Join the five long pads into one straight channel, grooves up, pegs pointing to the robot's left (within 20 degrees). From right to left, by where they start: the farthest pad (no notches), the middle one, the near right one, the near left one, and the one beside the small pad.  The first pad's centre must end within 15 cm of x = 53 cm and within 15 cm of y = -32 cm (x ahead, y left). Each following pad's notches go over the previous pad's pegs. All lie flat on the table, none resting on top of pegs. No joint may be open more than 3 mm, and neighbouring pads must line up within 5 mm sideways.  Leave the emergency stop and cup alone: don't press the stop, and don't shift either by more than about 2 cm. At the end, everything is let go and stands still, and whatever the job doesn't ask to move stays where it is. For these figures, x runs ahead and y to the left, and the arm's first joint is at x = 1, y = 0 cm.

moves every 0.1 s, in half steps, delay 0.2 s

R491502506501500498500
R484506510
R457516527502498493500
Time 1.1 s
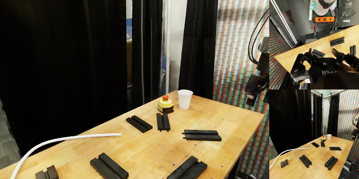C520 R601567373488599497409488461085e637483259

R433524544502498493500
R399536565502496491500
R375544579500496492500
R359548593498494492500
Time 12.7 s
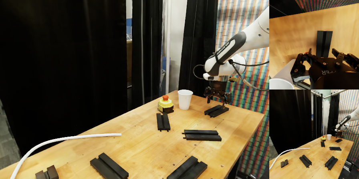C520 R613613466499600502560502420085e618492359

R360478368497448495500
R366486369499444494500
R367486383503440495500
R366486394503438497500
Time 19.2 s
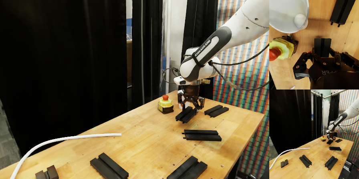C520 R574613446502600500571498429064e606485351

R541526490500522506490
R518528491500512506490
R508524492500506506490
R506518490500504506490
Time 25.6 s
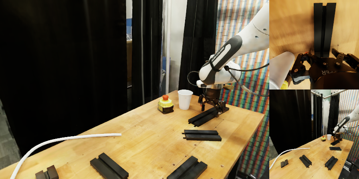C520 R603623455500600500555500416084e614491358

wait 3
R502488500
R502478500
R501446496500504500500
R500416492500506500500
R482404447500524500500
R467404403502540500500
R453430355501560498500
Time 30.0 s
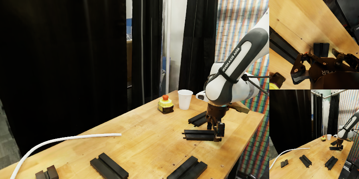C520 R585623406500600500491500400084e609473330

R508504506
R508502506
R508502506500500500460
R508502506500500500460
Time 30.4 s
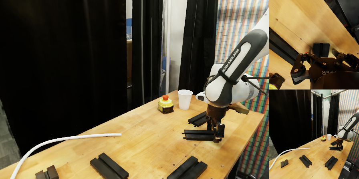C520 R585623406500600500491500400084e608473330

R507502504500500500460
R505502505500500500460
R503500503500500500460
R503500503500500500460
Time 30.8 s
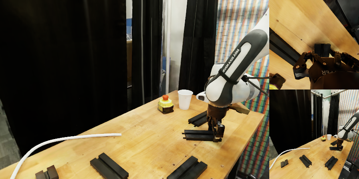C520 R586623406500600500490500400064e609473330

R503498503500500500460
R503496503
R500494502
R499490502
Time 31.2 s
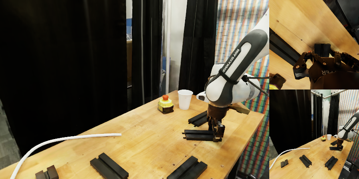C520 R586623406500600500490500401064e609473330

R498482500
R498472500
R496444501500494500490
R496418501500492500490
R464410519498468500490
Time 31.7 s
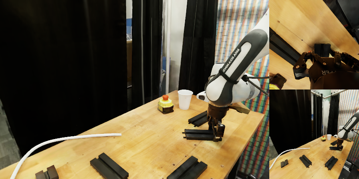C520 R586622407500600501490501401064e609473329

R429412538498444500490
R390442556496420501490
R365476569494406500490
R372510573492412500490
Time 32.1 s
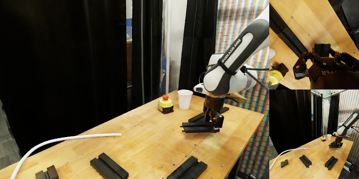C520 R582613412501600503506503400064e609472326

R390538577491422498490
R434554564491446498490
R468556551491466498490
R490546533492480500490
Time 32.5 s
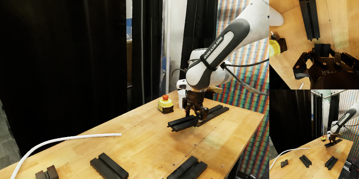C520 R566612422500600503546503411064e605476334

R500530525494488500490
R504514517498492500490
R503506512
R498498507
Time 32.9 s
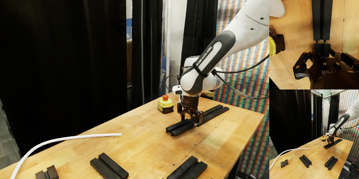C520 R565621428501600500554500416064e603481344

R493494504
R491494504
R491492504
R491492504
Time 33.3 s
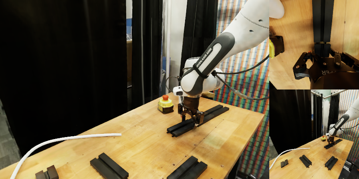C520 R565622428501600500555500416064e603482345

R492494502
R494496500
R495498497
R495498497
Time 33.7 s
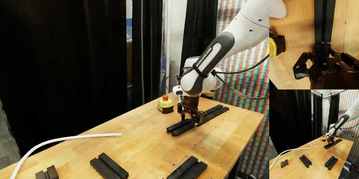C520 R565621429500600501556500417064e603482345

R497498497
hold
hold
hold
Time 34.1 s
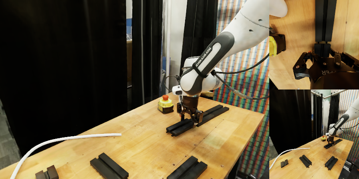C520 R564621429500600501556500417064e603482345

R504504501
R506508507
R511508510
R511510512
R514510513
R516508515
R513508511
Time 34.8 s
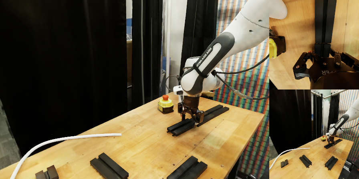C520 R566621430500600501556500417064e603482346

R511508510
R506508507498500500520
R503506503498500500520
R501506504498500500520
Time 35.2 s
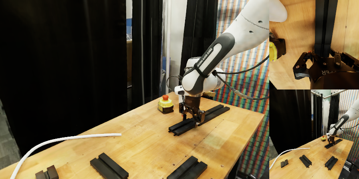C520 R568622431500600500556500417064e604483347

R500504502498500500514
R502504501498500500505
R507504502
R514504507
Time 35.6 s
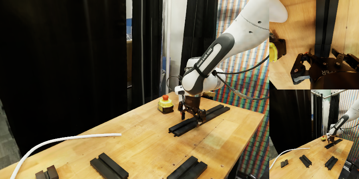C520 R568622432500600500556500417084e604483347

R519502512
R524502515
R526502514
R521502511
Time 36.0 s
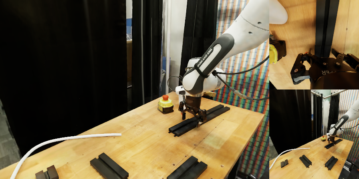C520 R570623433499600500556501417084e604483348

R516502506
R509500502500500498460
R504500499500500498460
R502500500500500498461
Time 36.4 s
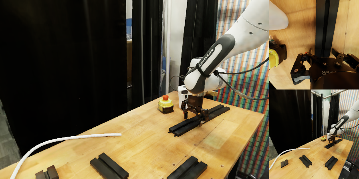C520 R572623435499600500556501417082e605484349

R502500500500500498471
R502500500500500498478
R502500500500500498478
R502500500500500498478
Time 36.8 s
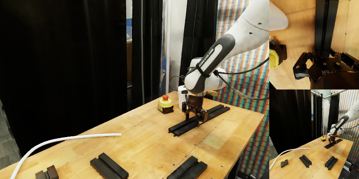C520 R572623435499600500556501417064e605484349

hold
R501500498500500498520
R501500498500500498520
R501500498500500500520
R500498500500500500513
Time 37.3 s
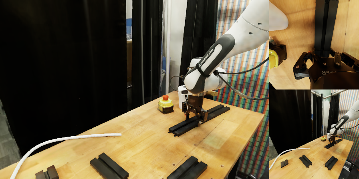C520 R573623435500600500556500417072e605484349

hold
hold
hold
R500488500
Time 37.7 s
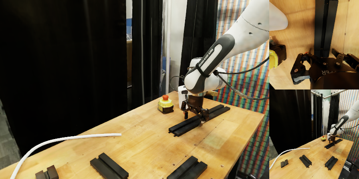C520 R573623435500600500556500417084e605484349

R500480500
R499450496
R498422492
R485410448500498500500
R472406406
R460432357500496502500
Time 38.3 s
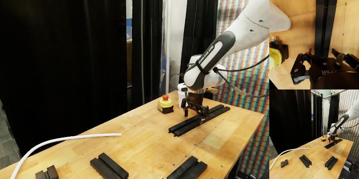C520 R573617436501600500557499418084e605481345

R458456325500494502500
R460474308
R464484307502496501500
R466486315507498502500
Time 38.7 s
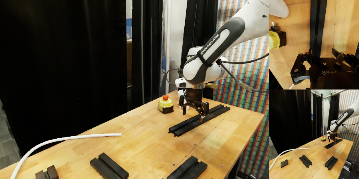C520 R565609417501600497560497420084e605475332

R467486321509498502500
R468486324509498504500
R469488326509498504500
R475504343509500504500
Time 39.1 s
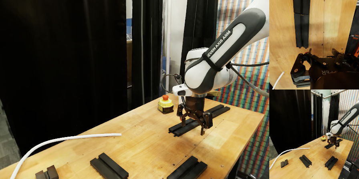C520 R557608391502600496564495423084e605470315

R481520360511502503500
R494536401511504503500
R500546434509506504500
R506544467507506504500
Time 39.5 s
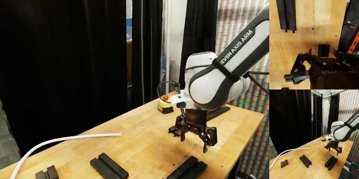C520 R551610368502600497566496425084e607468303

R507540486507506504500
R503534495505506503500
R501530498505506503500
R502522501505504503500
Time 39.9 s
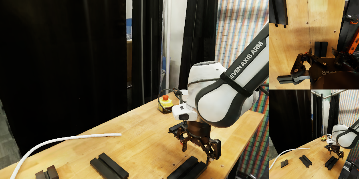C520 R551615364501600498565498424084e606468302

R503514503505504503500
R505510503505504503500
R505508505507504502500
R505506505507504502500
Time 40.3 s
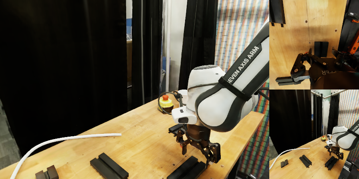C520 R551617363501600497565497424084e605469305

R507506502
R506504500
R504502501
hold
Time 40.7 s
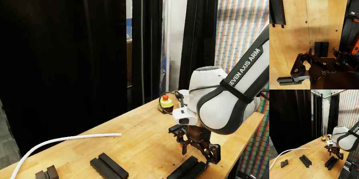C520 R551618364500600499564500423084e605469305

hold
hold
hold
R500506502
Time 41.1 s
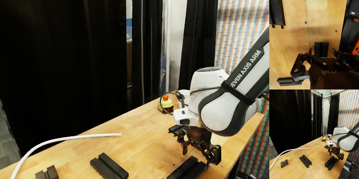C520 R551618364500600500563500423084e605469305

R500514502
R500522502
R500530498
R500528498
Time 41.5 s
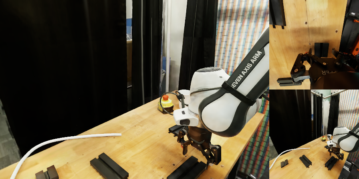C520 R552619364500600501564501423084e605469305

R498524499
R498516499
R496510499
R496506501
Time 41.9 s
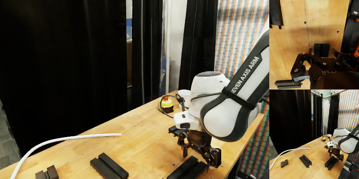C520 R552622364500600501564501423084e603469309

R496504501
R496504501498500500460
R496504501498500500460
R496504501498500500460
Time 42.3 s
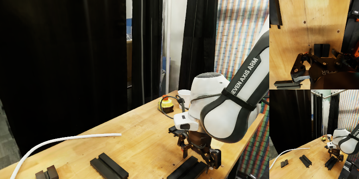C520 R552622364500600501564501423083e603469310

R496502501498500500460
R497500503498500500460
R496500501498500500460
R496498501498500500460
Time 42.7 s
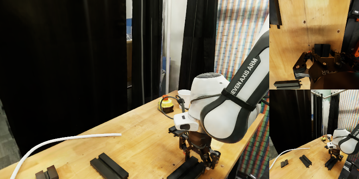C520 R552623364500600501564500423064e603469310

R498496500
R500494500
R502490500
R502482500
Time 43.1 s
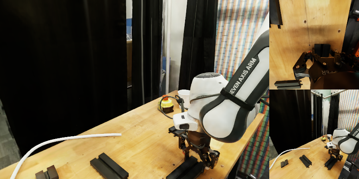C520 R551622364500600501563501423064e603469310

R501472498
R502444501
R500416502
R482410542500500498490
R461414576502502500490
R442444607500506500490
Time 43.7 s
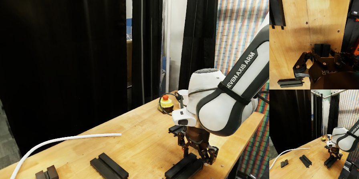C520 R550618366500600500563500422064e604469308

R436476630498508499490
R430504641495512497490
R426524647491512496490
R432538639491512496490
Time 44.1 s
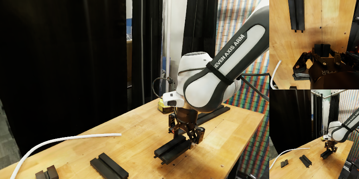C520 R541608384498600504560504420064e603470314

R440544631491510496490
R465548599493508496490
R487546569495504495490
R502536541497502495490
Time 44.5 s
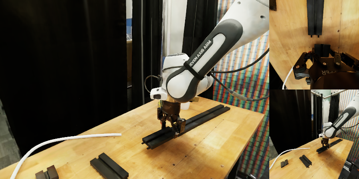C520 R533614404498600502556503417064e597476332

R510524522
R509510512
R506502507
R503494505
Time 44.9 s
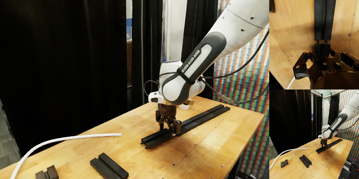C520 R534621409499600499555500416064e595481341

R501490504
R499488504
R499488502
R499490502
R500490502
R500492500
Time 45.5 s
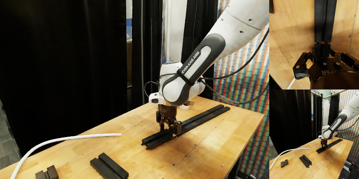C520 R534622409499600499555500416064e595482342

R501492498
R501494496
R501494496
R503494495
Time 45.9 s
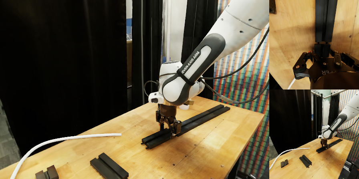C520 R534621410500600500555500417064e595482342

R503496495
R505496497
R507498494
R507500494
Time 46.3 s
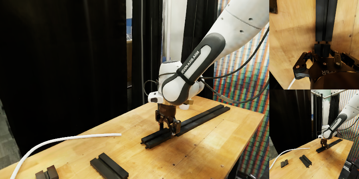C520 R533621410499600501555501417064e595481342

R507502494
R505502495
R503500495
hold
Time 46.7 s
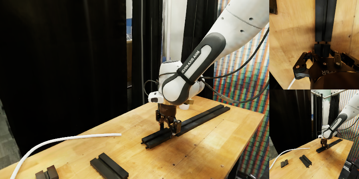C520 R534621410500600500555500417064e595481341

hold
hold
hold
hold
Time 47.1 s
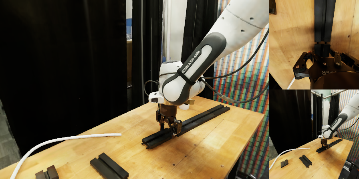C520 R534621409500600500555500417064e595481341

R503500503
R506500507
R511502512
R518504514
R520506515
R521508517
R516508515
R511508512
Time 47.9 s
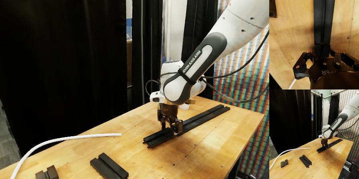C520 R537621411501600500554500416064e595481341

R506508509498494500521
R506508507498494500521
R504508507498496500521
R501508504499498502514
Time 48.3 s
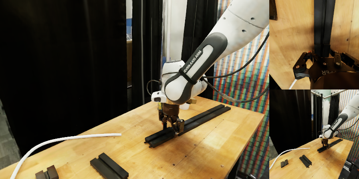C520 R538621412501600500555500416070e596481341

R499508504499498502505
R499508502
R502506508
R505506511
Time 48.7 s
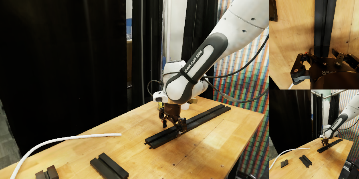C520 R540621412501600500556499417085e596481342

R508504515
R510506516
R508506515
R503506512
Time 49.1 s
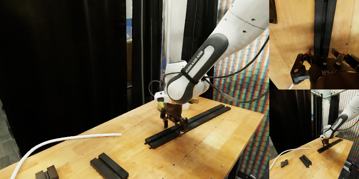C520 R542622414501600499556499417085e597481343

R498504509500502502460
R493504506500502502460
R491502506500502502460
R491502506500502502470
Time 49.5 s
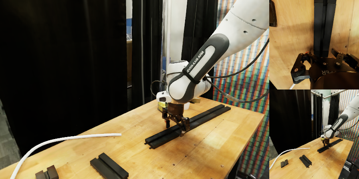C520 R544622415501600499556499417072e598481343

R491502506500502502478
R491502506500502502478
R491502506500502502478
R491502506
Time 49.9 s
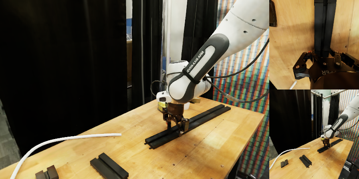C520 R544622415501600499556499417064e598482343

R491502504500502502520
R493502504500502502520
R494502501500502502520
R494500501500500502513
R496500499
